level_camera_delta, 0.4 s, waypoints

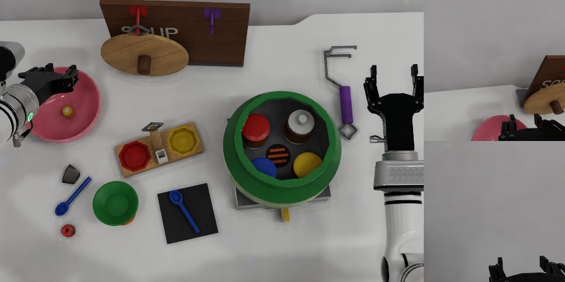R 306 865 404, 0 -12 99, 100 -8 -1, 62. L -256 867 409, 17 71 68, 99 -11 -13, 37. Camera 1040, 0 95 31, 100 0 0

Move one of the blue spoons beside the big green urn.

R415453521516469456500 L500500500500500500501
